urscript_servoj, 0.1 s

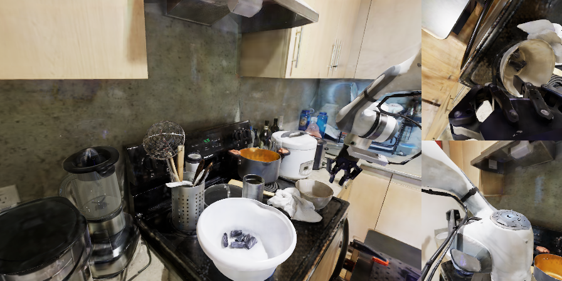R joints -2 -1 -43 -148 23 147 -12, 337 -294 116, 16 12 -98, 79 58 20, 34. Camera 192 677 548, 64 -71 -31, -74 -68 3
servoj([-0.0355, -0.0230, -0.7513, -2.5868, 0.4099, 2.5739, -0.2108])
rq_move(144)

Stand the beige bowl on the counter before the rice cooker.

servoj([-0.0290, -0.0333, -0.7550, -2.5908, 0.4082, 2.5730, -0.2085])
